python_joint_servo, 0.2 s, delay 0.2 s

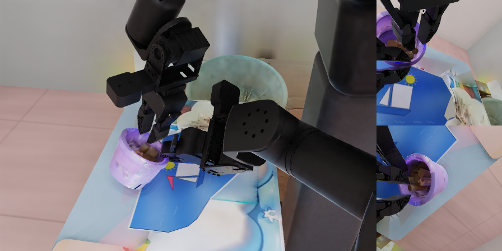R joints -67 -12 100 -87 -123 52 -75, 361 -3 106, 31 -16 -94, 69 -64 33, 22. L joints 10 31 -47 -112 -34 29 -7, 321 8 62, 64 -49 -60, -76 -29 -58, 7. Camera 189 621 587, 11 -80 -58, -99 -14 0
right.servo_j([-1.171, -0.204, 1.747, -1.515, -2.141, 0.908, -1.307])
right.gripper.move(0.022)
left.servo_j([0.182, 0.545, -0.829, -1.952, -0.590, 0.498, -0.129])
left.gripper.move(0.007)

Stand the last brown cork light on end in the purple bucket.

right.servo_j([-1.137, -0.669, 1.676, -2.034, -1.800, 0.858, -0.976])
right.gripper.move(0.038)
left.gripper.move(0.000)
